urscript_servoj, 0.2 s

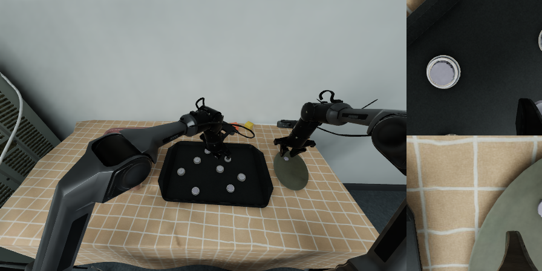R joints -7 114 -79 0 55 1, 397 -345 54, 8 -2 -100, -11 -99 1, 35. L joints -39 131 -112 0 59 3, 390 -50 62, 19 -18 -97, -71 -70 -1, 19. Camera -2 13 534, 73 -1 -68, -1 -100 0
servoj([-0.1153, 1.9900, -1.3849, -0.0085, 0.9543, 0.0123]) # right
rq_move(165) # right
servoj([-0.6833, 2.2894, -1.9461, -0.0060, 1.0358, 0.0600]) # left
rq_move(207) # left

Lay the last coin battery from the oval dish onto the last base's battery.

servoj([-0.1386, 2.0098, -1.4152, 0.0001, 0.9829, 0.0118]) # right
servoj([-0.7118, 2.3140, -2.0180, -0.0029, 1.0414, 0.0186]) # left
rq_move(222) # left
